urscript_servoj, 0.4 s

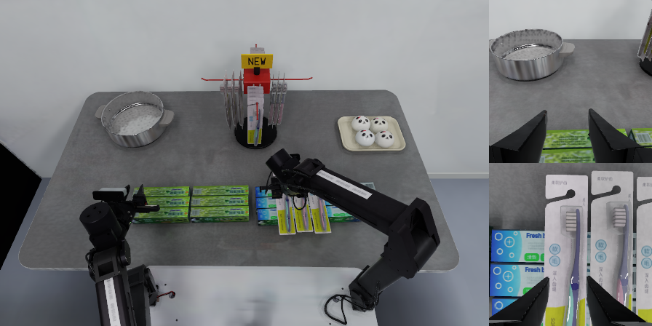R joints 43 91 69 -49 13 36, 288 -100 111, 37 3 -93, 6 -100 -1, 30. L joints 22 21 28 -27 21 7, 236 329 208, 94 0 -35, 1 -100 0, 33. Camera -153 3 918, 56 3 -83, 2 -100 -2
servoj([0.7482, 1.5809, 1.2055, -0.8582, 0.2334, 0.6205]) # right
rq_move(172) # right
servoj([0.3916, 0.3619, 0.4861, -0.4682, 0.3624, 0.1246]) # left
rq_move(162) # left

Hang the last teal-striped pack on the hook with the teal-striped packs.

servoj([0.7306, 1.5949, 1.2096, -0.8761, 0.2086, 0.6100]) # right
rq_move(161) # left
